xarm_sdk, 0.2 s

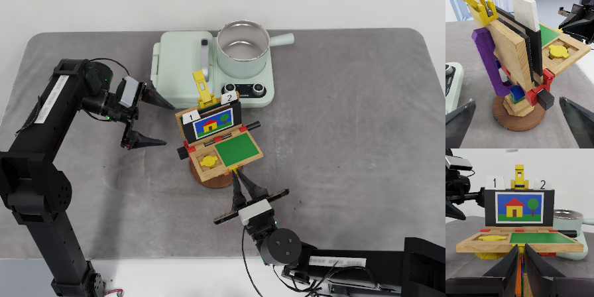R 233 -48 200, 92 40 3, 40 -92 0, 7. L 362 119 200, -14 -90 -42, -99 15 1, 91. Camera -12 -12 873, 42 -1 -91, -1 -100 0
right.set_servo_cartesian([233.0, -48.0, 199.6, 5.8, -88.4, -162.5])
right.set_gripper_position(65)
left.set_servo_cartesian([362.3, 118.5, 199.9, 178.4, -65.1, -97.1])
left.set_gripper_position(844)

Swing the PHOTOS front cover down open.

right.set_servo_cartesian([231.6, -49.8, 198.6, 9.0, -88.4, -165.5])
right.set_gripper_position(32)
left.set_servo_cartesian([362.2, 118.4, 200.1, 178.6, -65.1, -97.4])
left.set_gripper_position(850)
